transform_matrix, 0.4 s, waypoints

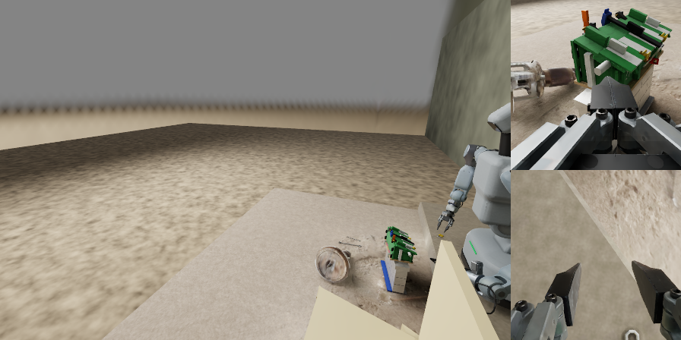R 126 -405 217, 29 42 -86, 85 -52 4, 46. L 287 285 340, 69 -71 -16, -72 -69 -6, 0. Camera 602 1836 1219, 44 -86 -28, -89 -45 0
right matrix: 0.432 0.854 0.290 0.126 0.746 -0.519 0.417 -0.405 0.507 0.036 -0.861 0.217; gripper: 0.046
left matrix: 0.071 -0.723 0.687 0.287 -0.155 -0.688 -0.708 0.285 0.985 -0.056 -0.162 0.340; gripper: 0.000

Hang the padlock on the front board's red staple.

right matrix: 0.485 0.823 0.296 0.072 0.710 -0.569 0.416 -0.562 0.511 0.008 -0.860 0.168; gripper: 0.047
left matrix: 0.070 -0.723 0.687 0.288 -0.156 -0.688 -0.708 0.286 0.985 -0.058 -0.161 0.341
